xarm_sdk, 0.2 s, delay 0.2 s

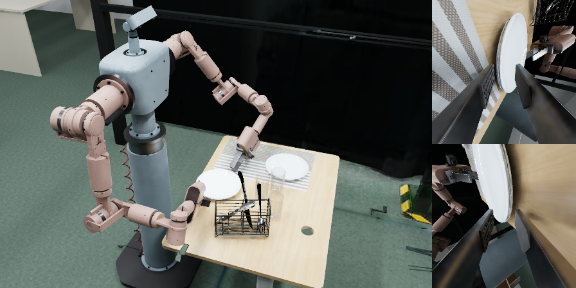R 312 -123 41, -11 88 -46, -15 -48 -87, 31. L 386 97 42, -24 -83 -50, -15 -48 86, 30. Camera 784 -1241 1123, -28 78 -56, 94 34 0
right.set_servo_cartesian([312.5, -123.5, 40.9, -118.2, 10.5, 1.7])
right.set_gripper_position(326)
left.set_servo_cartesian([386.0, 97.2, 41.8, 120.2, -0.3, -16.6])
left.set_gripper_position(307)

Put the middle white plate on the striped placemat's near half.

right.set_servo_cartesian([312.9, -120.0, 40.1, -118.3, 10.4, 1.7])
right.set_gripper_position(312)
left.set_servo_cartesian([385.4, 93.8, 41.1, 120.2, 0.1, -16.5])
left.set_gripper_position(316)
